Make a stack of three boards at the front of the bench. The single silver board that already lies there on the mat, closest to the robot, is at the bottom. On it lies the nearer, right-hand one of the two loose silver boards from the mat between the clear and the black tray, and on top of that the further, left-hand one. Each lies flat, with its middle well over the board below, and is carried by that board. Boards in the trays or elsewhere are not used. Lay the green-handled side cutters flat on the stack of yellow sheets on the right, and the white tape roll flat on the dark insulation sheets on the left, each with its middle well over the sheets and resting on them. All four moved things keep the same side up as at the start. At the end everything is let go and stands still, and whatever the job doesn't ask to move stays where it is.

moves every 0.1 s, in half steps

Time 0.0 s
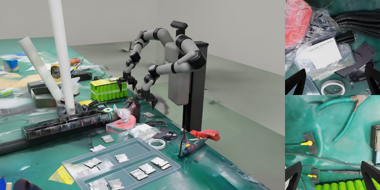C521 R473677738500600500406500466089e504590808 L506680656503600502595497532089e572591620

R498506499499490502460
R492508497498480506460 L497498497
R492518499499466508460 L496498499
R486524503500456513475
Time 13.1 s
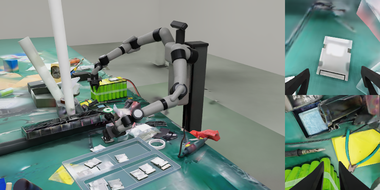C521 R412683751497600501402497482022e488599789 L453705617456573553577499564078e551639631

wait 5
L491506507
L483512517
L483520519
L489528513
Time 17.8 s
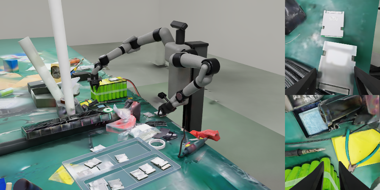C521 R412683751497600501402497482022e488598789 L532699688451572550571499570056e591601620

hold
hold
L489502513498498499490
L477504524
L455502543501494503490
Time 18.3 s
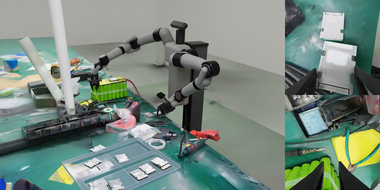C521 R412683751497600501402497482022e488598789 L529700691451573548570500571056e590606620

L438504554501492503490
L432504567504492501490
L429504568504492501490e460598522
L441508553502494501490e456578522
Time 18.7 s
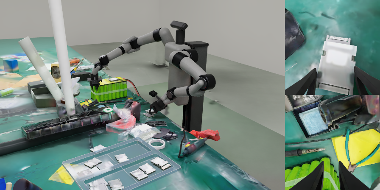C521 R412683751497600501402497482022e488598789 L517702704448572547566499575056e587624623

L454514539499498502490
L473522516
L492530506
L502524501
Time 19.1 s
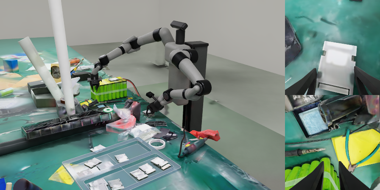C521 R412683751497600501402497482022e488598789 L513706707448572545565500576056e583632626

L501516503
L495506502
L497502503
hold
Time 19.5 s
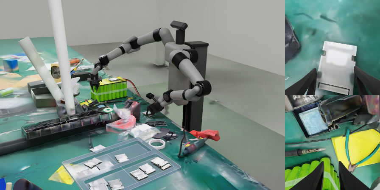C521 R412683751497600501402497482022e488598789 L513707707448572545565500576056e584633626

hold
hold
L499500502502500501514
L499500502502500501514
L500502500500500500511
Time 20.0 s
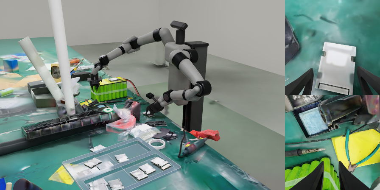C521 R412683751497600501402497482022e488598789 L512707707447572546565500576067e584633626

hold
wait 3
L504488495
L508476490
L505470463498502493500
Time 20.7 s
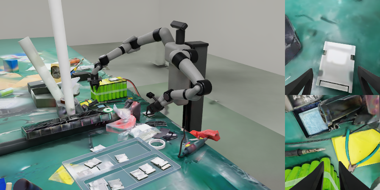C521 R412683751497600501402497482022e488598789 L513705706448572546565499576067e584630625

L497472437498504489500
L487472406495504485500
L481470387493506483500
L473464380493508485500e486380480
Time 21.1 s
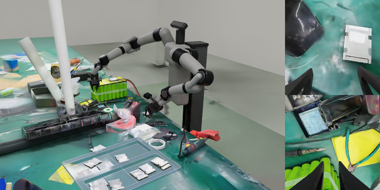C521 R412683751497600501402497482022e488598789 L511700688459578547568492573067e583613620

L467464378493508485500e484392490
L460466375489510483500
L456466378489510483500
L458472381488508481500
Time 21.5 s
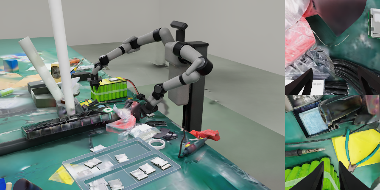C521 R412683751497600501402497482022e488598789 L504694665473585545573487567067e580599618

L460480381486506480500
L453488388487504478500
L446490396486502480500
L439496397484494479500
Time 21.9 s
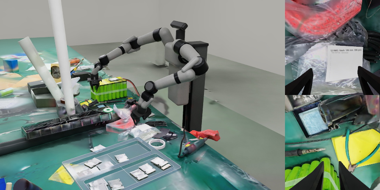C521 R412683751497600501402497482022e488598789 L495693640489593536571482568067e573600618

L435500402484488479500
L423504411483478483500
L417506417484470486500
L409510434484456492500
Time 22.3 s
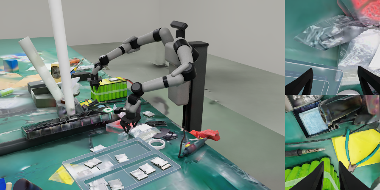C521 R412683751497600501402497482022e488598789 L481695619496597522554483583067e559609620

L401514443481444500500
L403520463481440510500
L412522479484438515500
L433532491493438521500
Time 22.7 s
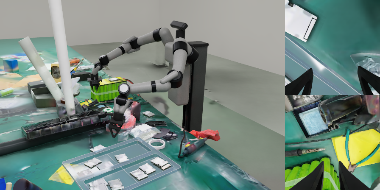C521 R412683751497600501402497482022e488598789 L460696608479598503513500599067e545622628

L448540498499440525500
L463542495502444530500
L469540497504446536500
L473532505506454536500e520594556
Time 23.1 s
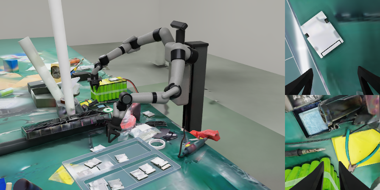C521 R412683751497600501402497482022e488598789 L452701603458590489471498596067e544643638

L479528505506460536500e520578558
L485514501503470527500
L491508501502480518500
L492502506500492511500
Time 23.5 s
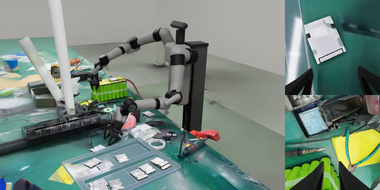C521 R412683751497600501402497482022e488598789 L450705603446582482455489589067e547654646

L493494502500496506500e498510512
L497496501e495504509
L497494501
L499496502
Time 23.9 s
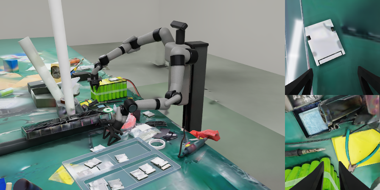C521 R412683751497600501402497482022e488598789 L449704603444581481454488588067e547655647

hold
hold
hold
hold
L492504493498494495506
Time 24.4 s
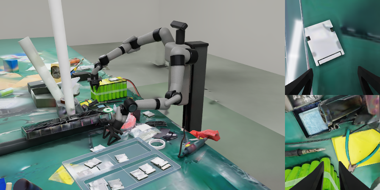C521 R412683751497600501402497482022e488598789 L449705603445581481453489588069e545654648

L482508485493488489506
L472510477490480486500
L458500474487478489500e413456535
L465500485491486495500e433468533
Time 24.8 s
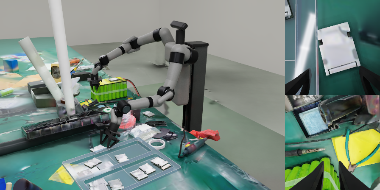C521 R412683751497600501402497482022e488598789 L447709597458585469441501581073e535649652

L471508504
L483510505
L497510497
L496500494e489498513
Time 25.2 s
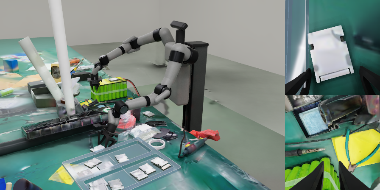C521 R412683751497600501402497482022e488598789 L444711598458585468441501581073e531647654

L496498494e489500513
L494498504
L493498508
L494498506
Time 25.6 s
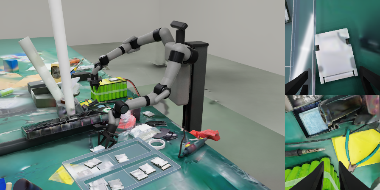C521 R412683751497600501402497482022e488598789 L444710596457584467440501580073e530647655

L496500505
L497500503
hold
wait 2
L499484502500500500496
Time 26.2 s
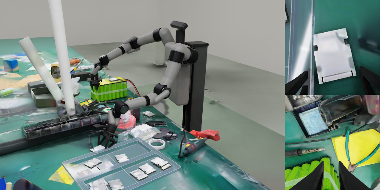C521 R412683751497600501402497482022e488598789 L444710597457585468440500580072e531648655

L501468503
L513468511504508508500
L528480523508518513500
L544506524509520510500e568554501
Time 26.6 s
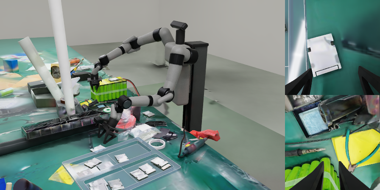C521 R412683751497600501402497482022e488598789 L444702601447581475448492585069e537653655

L547516517508518507500e560542498
L528512510505510504500
L514504497
L504500495
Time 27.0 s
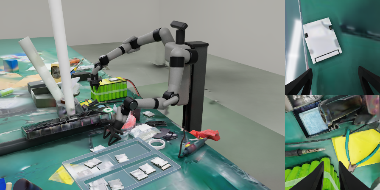C521 R412683751497600501402497482022e488598789 L449705604444581482454488588069e544658655

hold
hold
L501502496500500500460
L502506494501500498460
L498508495500500500472
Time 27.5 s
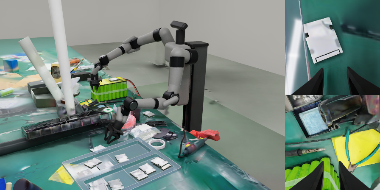C521 R412683751497600501402497482022e488598789 L450705603445581482454488588030e544658655

L498506495500500500492
L498506495
L498506493
L498508493
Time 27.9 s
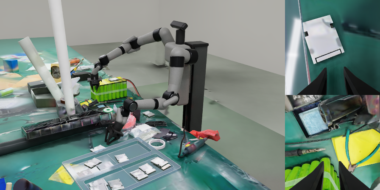C521 R412683751497600501402497482022e488598789 L450707603445582483454488588025e544658655

L498506493
L498504495
L496506494
L498508495
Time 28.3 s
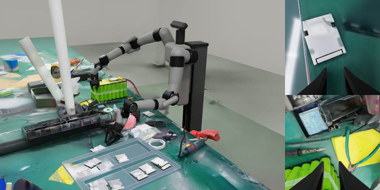C521 R412683751497600501402497482022e488598789 L450708603445581483454487588025e544658655

L499506496
L499506496
L499510496
L499510497
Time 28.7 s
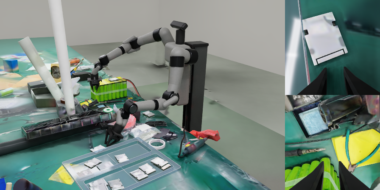C521 R412683751497600501402497482022e488598789 L450710602445581483454487588025e544658655

L499508497
L498508499
L498510499
L498512499
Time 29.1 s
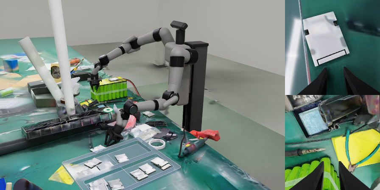C521 R412683751497600501402497482022e488598789 L449710602444581482454487588025e543658654

L499516502
L499516502
L500500500
L500500500500500500500
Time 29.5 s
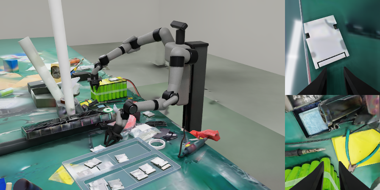C521 R412683751497600501402497482022e488598789 L449710601444581482454488588025e543657654

hold
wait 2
L501498496
L503492492499500497500
L496494488
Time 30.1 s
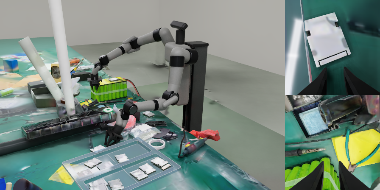C521 R412683751497600501402497482022e488598789 L449710601445581482454488588025e543657654

L490496486
L479496494
L475496504
L475498506
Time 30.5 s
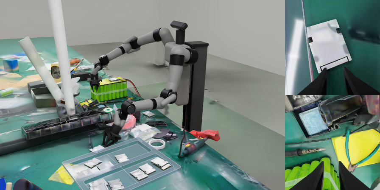C521 R412683751497600501402497482022e488598789 L446709599445581481453488588025e540654653

L473500511
L471502515
L472502518
L472504520
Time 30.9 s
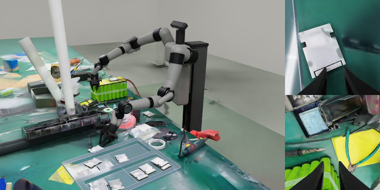C521 R412683751497600501402497482022e488598789 L441709600444581481453488588025e535651653

L471502517
L472502518
L472502518
L472502518
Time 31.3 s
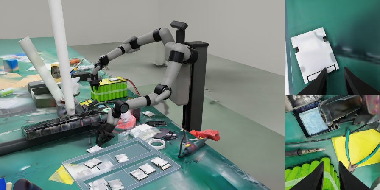C521 R412683751497600501402497482022e488598789 L437708602444581481453488588026e531647654

L474502518
L493494508
L510486497
L530488481490490499500
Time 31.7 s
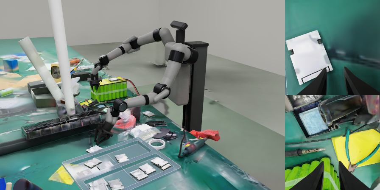C521 R412683751497600501402497482022e488598789 L435706603444580480453489587026e530647655

L543492469480480495500
L542508479483478494500
L531512490487482495500
L517506495492490497500
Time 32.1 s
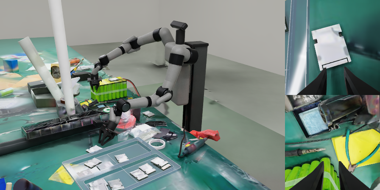C521 R412683751497600501402497482022e488598789 L442706599450579465443500582026e534653658

L503500497
L502498494
L501498496
L501500496
L499498496
hold
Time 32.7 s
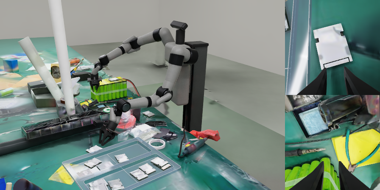C521 R412683751497600501402497482022e488598789 L442706599450579464442501581026e534653659

hold
hold
L495502496500498500540
L489502494500494500540
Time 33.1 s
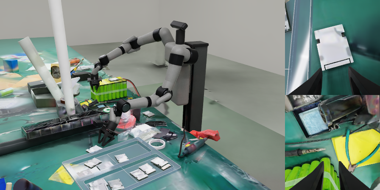C521 R412683751497600501402497482022e488598789 L442707598451579463441501580049e533653659

L485502495500492500533
L478496496499494502514
L476496496499494502505e462470516
L479498494500494500500e460466517
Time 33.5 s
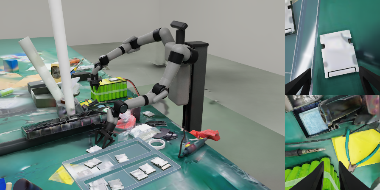C521 R412683751497600501402497482022e488598789 L441707595454578458435503576072e528648661

L478508507
L480512510503500503500
L490514503
L498510499
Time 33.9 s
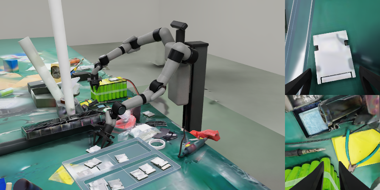C521 R412683751497600501402497482022e488598789 L438710596454579459434501576072e524644661

hold
L496498499e494496506
Le494496506
L494498506
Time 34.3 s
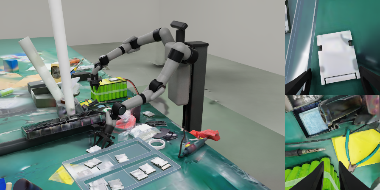C521 R412683751497600501402497482022e488598789 L439711595455578458434502575072e523643661

L491496507
L494498504
hold
hold
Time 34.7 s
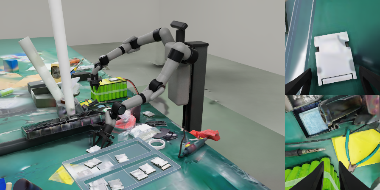C521 R412683751497600501402497482022e488598789 L438710595454578459434501575072e523643661

hold
hold
L499500502500500500469
L499500502500500500469
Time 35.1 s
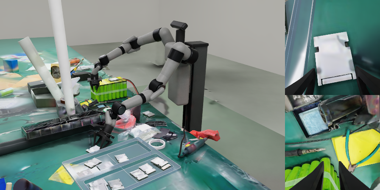C521 R412683751497600501402497482022e488598789 L438710596453578459434501575057e523643661

L500500500500500500482
L502502501500500500489
L502502501500500500489
L502502501500500500489
L503486503501502498490
L508472507501504496490
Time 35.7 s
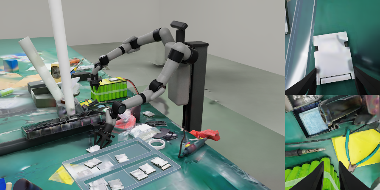C521 R412683751497600501402497482022e488598789 L438708595454579459435501576054e524644661

L515464516503518491490
L525468526506530483490
L549466524508542473490
L570464519506550466490
